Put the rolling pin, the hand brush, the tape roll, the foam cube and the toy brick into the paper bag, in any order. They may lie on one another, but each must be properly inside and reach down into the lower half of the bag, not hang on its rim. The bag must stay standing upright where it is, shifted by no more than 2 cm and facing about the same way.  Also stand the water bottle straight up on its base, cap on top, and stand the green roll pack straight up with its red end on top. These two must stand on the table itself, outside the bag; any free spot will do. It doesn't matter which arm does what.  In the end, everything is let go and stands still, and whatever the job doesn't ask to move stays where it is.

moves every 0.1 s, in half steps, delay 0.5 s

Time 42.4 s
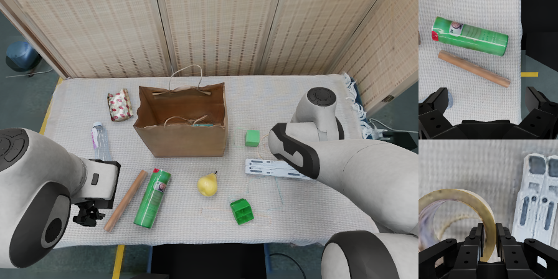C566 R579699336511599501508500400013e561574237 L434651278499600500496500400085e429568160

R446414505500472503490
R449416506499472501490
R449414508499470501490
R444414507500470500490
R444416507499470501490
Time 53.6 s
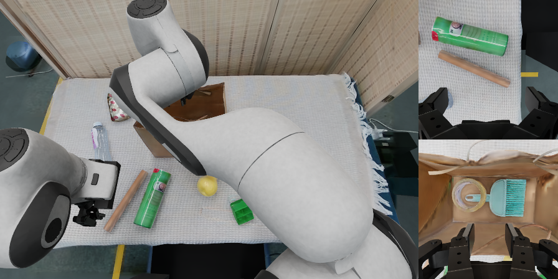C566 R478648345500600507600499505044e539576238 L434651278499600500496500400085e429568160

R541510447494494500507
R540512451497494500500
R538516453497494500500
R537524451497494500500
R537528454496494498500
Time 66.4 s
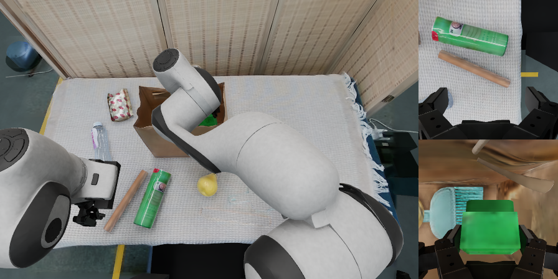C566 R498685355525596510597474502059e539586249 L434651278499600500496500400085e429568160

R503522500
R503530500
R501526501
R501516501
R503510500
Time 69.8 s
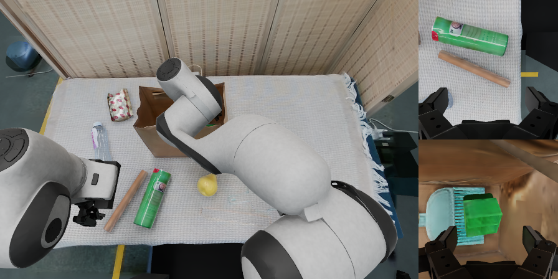C566 R499683355526596511597474502072e539585248 L434651278499600500496500400085e429568160

R526418496
R551430492498502504500
R570466491500502506500
R571490490500502506500
R560508489500502506500
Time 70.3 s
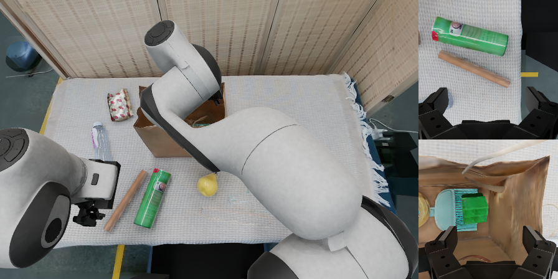C566 R498657355525596511597474502072e540579243 L434651278499600500496500400085e429568160

R561504491500502506500
R567496491501502507500
R563500489
R561504491501500504500
R563504489500502506500
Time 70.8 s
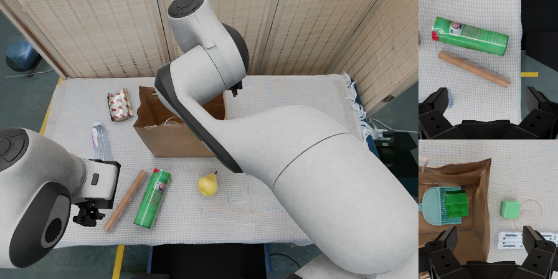C566 R514648353522597510598478500072e546573236 L434651278499600500496500400085e429568160

R561502491501502507500
R560516489501502507500
R553534490501502507500
R549538491500502506500
R533546498501500507500
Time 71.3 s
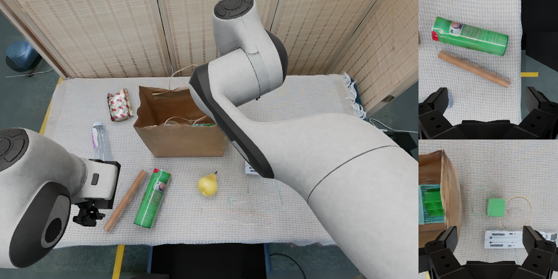C566 R531648351517598510599483498072e551569230 L434651278499600500496500400085e429568160

R513558496501500507500
R506566497500502506500
R506566500501502504500
R503562503503502506500
R499562499
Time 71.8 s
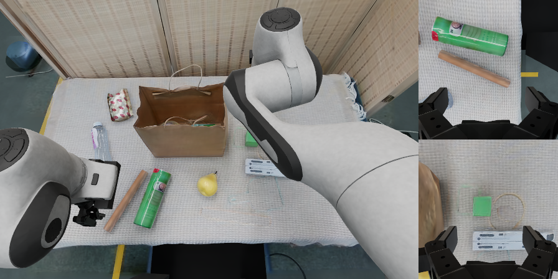C566 R545655349511599510599489496072e555568228 L434651278499600500496500400085e429568160

R500566500500502506500
R500562503500504506500
R500558503
R501536501
R499526501501500501500
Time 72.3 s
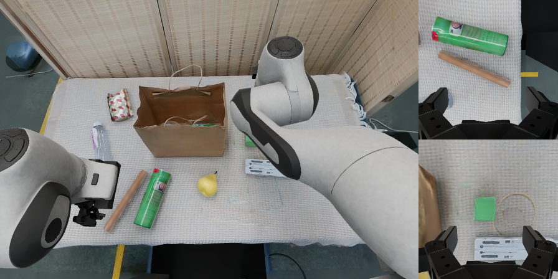C566 R545673348506599510600494494072e556570231 L434651278499600500496500400085e429568160

R500524500
R500530500501502504500
R501526501
R501516501
R497514500
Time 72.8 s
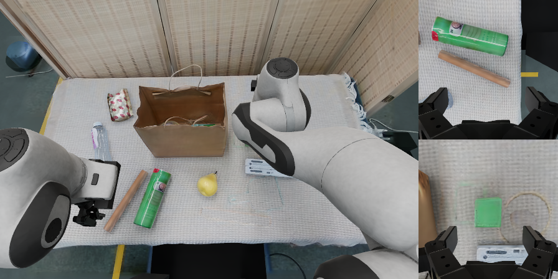C566 R545685349504599510600497493072e557573236 L434651278499600500496500400085e429568160

R499514501
R499516501
R501514501
R500510500501500501500
R500504500
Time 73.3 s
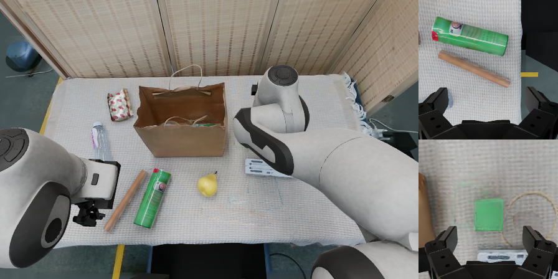C566 R545691349502599510600499492072e558574238 L434651278499600500496500400085e429568160

hold
hold
hold
hold
hold
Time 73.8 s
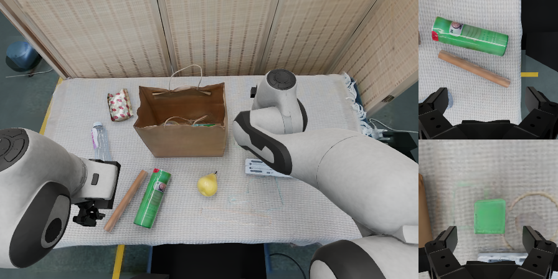C566 R545694349501599511600500491072e558575240 L434651278499600500496500400085e429568160

R501522499
R502544496
R503562500
R504558504
R503542506
R500524506
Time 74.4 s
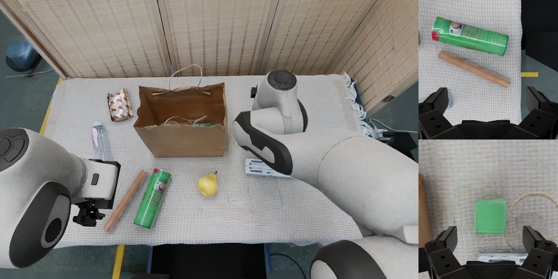C566 R545695348501599510600500492072e558576241 L434651278499600500496500400085e429568160

R500520506
R500522506
R503524506
R503520506
R503514506
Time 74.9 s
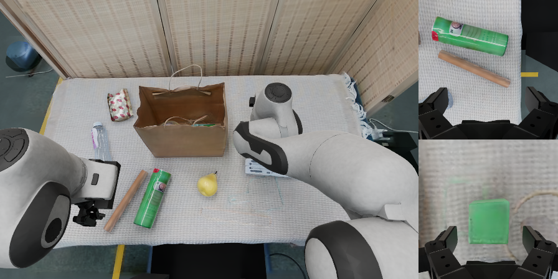C566 R546708348500599510600501492072e559580246 L434651278499600500496500400085e429568160

R498514504
R498516504
R501516504
R503510506
R501506504500500497460
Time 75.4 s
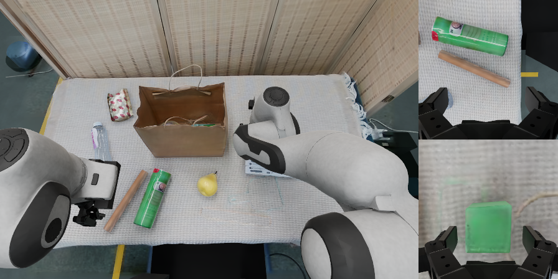C566 R546712349500599510600501492072e559583248 L434651278499600500496500400085e429568160

R500502503500500497460
R499502501500500500460
R501500501500500500460
R501500501500500500460
R500502500500500500460
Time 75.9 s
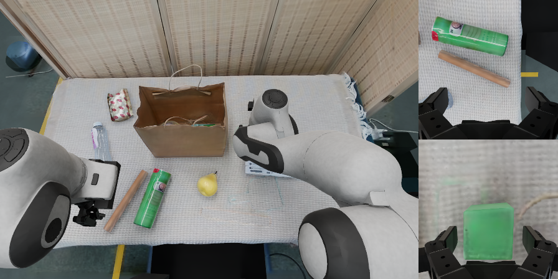C566 R546715349500599510600500492068e559584250 L434651278499600500496500400085e429568160

R500502500500500500460
R500502500500500500460
hold
hold
hold
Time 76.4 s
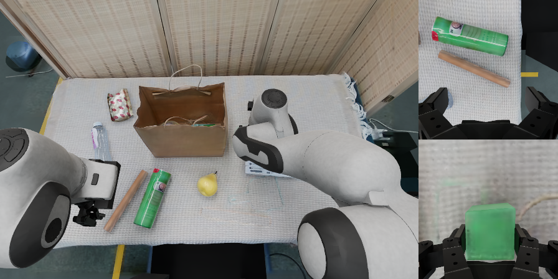C566 R546715349501599510600500492048e559584249 L434651278499600500496500400085e429568160

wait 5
R500470500
R499440501
R499406499
R500398494
R502402493
R500406494499498501490
R499402496
R500402497499496501490
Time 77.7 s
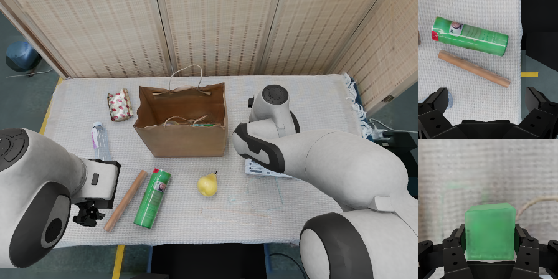C566 R546705350501599511600500492048e559580245 L434651278499600500496500400085e429568160

R500402497
R499402496
R496402496497498500490
R496402496
R482408498499496501490
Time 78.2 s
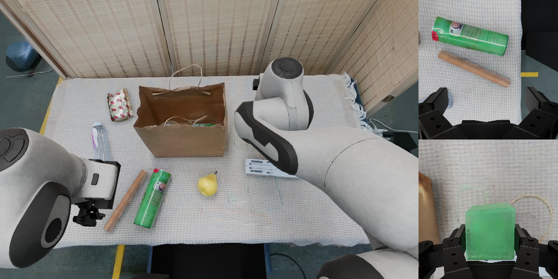C566 R546679350501599511600500494048e558571234 L434651278499600500496500400085e429568160

R467412500
R446436500
R438458502500498500490
R446476503
R447486504
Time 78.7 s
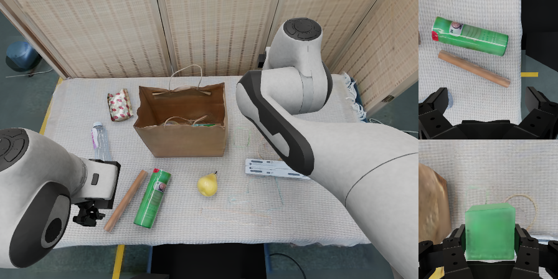C566 R545654350501599511600500496048e556567227 L434651278499600500496500400085e429568160

R442488504499498499490
R438494502
R439494504
R442494504
R442494504
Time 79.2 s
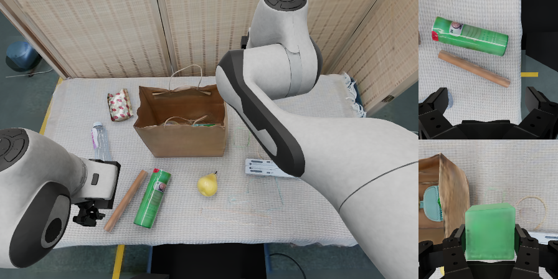C566 R530644351500599511600500498048e553567227 L434651278499600500496500400085e429568160

R439496504499498499490
R439494504
R442494504
R439494504
R443494505500498500490
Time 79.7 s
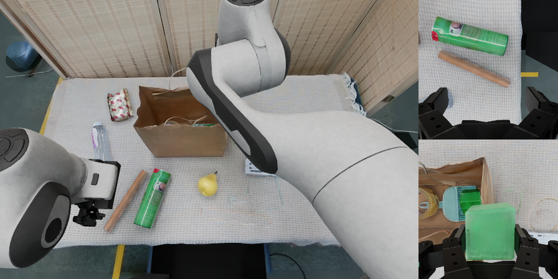C566 R512644352500599511600500499048e550570232 L434651278499600500496500400085e429568160

R446494505
R469496501
R479494500
R479492500
R472494501
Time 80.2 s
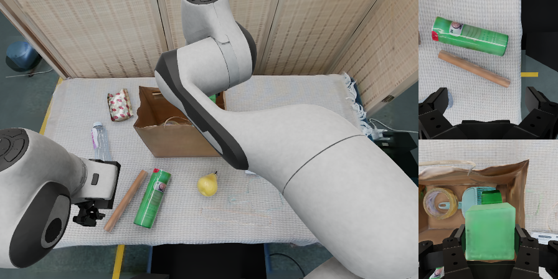C566 R496644354500599510600500501048e546574237 L434651278499600500496500400085e429568160

R477494502
R487494501
R489494499
R487494498
R486494499
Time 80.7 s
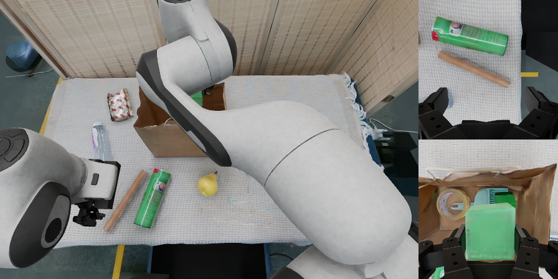C566 R488644354500599510600500502048e542577240 L434651278499600500496500400085e429568160

R489494499
R493494498
R497494497
R501494499
R501494499
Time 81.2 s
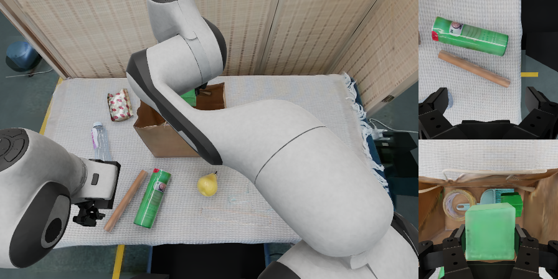C566 R484644355500599510600500502048e541579242 L434651278499600500496500400085e429568160

R501494499
R501496499
hold
hold
hold
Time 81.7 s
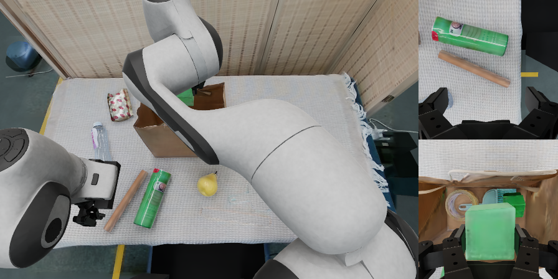C566 R483644355500599510600500502048e540579242 L434651278499600500496500400085e429568160

hold
R500520500500498500490
R500540500
R500564503
R500570506
R500552503
R499550501
R500556500
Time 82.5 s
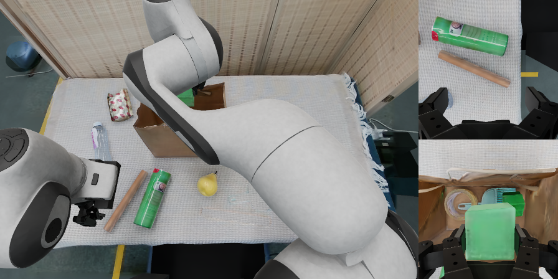C566 R483647354500600510600500502048e540579243 L434651278499600500496500400085e429568160

R500560503
R500562506
R501560504
R500556503
R498560504
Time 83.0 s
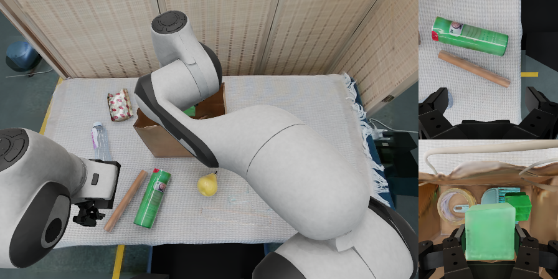C566 R483663354500600510600500502048e540581245 L434651278499600500496500400085e429568160

R498562504
R500558503
R500560503
R500552503
R499552501
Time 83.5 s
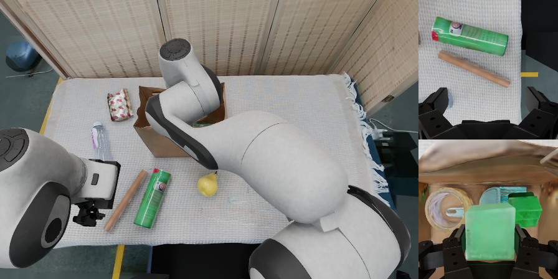C566 R483679355500600510600500502048e540584248 L434651278499600500496500400085e429568160

R498534504
R501524504
R501522504
R500528503
R498526504
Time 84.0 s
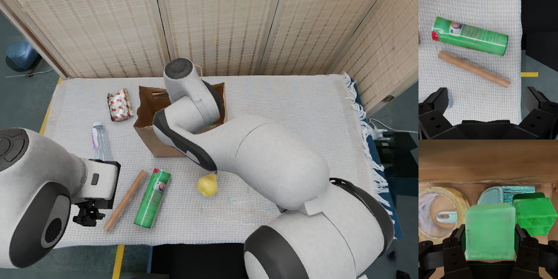C566 R483694354500600510600500502048e539589252 L434651278499600500496500400085e429568160

R500516503
R500512503
R500516503
R500516503
R500516503
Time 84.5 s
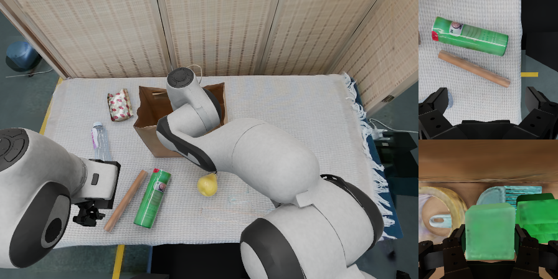C566 R483701355500600510600500502048e539591254 L434651278499600500496500400085e429568160

R500508503501500499514
R500504503501500499513
R500500503500500500513
R500500503500500500507
hold
